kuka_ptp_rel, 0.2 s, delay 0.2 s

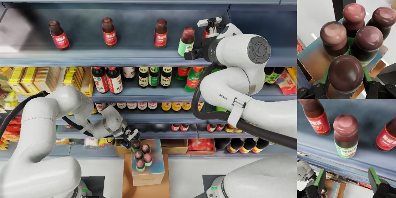R joints 19 -36 1 -155 1 164 2, 478 -188 411, 67 23 -71, 32 -95 0, 80. L joints 14 91 -28 -97 -4 153 142, 334 76 -316, -46 -55 -70, -77 64 1, 58. Camera -119 24 1025, 52 -2 -85, -1 -100 2

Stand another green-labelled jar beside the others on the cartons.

R: GRIP(79.8)
L: PTP_REL {A1 0.02, A2 -0.04, A3 0.02, A4 -0.10, A5 -0.07, A6 0.06, A7 0.07}
L: GRIP(39.8)
